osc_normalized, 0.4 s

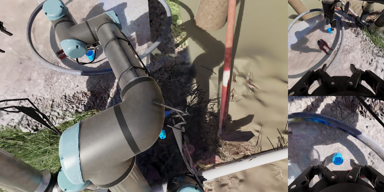R 564 361 430, 21 15 -97, -57 82 0, 87. L 471 681 561, 14 -32 -94, -99 -2 -14, 88. Camera 100 -105 1033, 39 18 -90, 20 -97 -11

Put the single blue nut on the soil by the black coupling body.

[0.011, 0.005, -0.049, 0.000, 0.000, 0.000, -1.00, 0.000, 0.000, 0.000, 0.000, 0.000, 0.000, -1.00]
